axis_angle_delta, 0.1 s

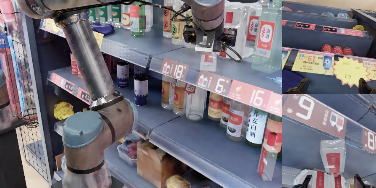R 347 -495 710, 71 31 -63, -39 92 1, 74. L 368 361 730, 50 -2 -87, 0 100 -3, 88. Camera -454 -932 947, 68 61 -40, 67 -75 0

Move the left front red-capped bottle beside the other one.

right position: 0.3 0.3 -0.6; rotation: -0.35 0.78 0.52 3.6; gripper: 7.4
